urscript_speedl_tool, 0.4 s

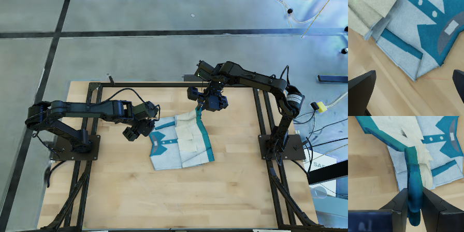R 128 879 440, -36 89 -26, -93 -36 8, 12. L -110 920 377, 38 90 20, -63 41 -66, 80. Camera 1049, 1 91 41, 100 -1 0

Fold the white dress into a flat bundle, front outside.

speedl(in_tool([0.000, 0.000, 0.000, 0.00, 0.00, 0.00]), a=5) # right
rq_move(255) # right
speedl(in_tool([-0.039, -0.011, 0.099, -0.54, -0.29, 0.35]), a=5) # left
rq_move(0) # left
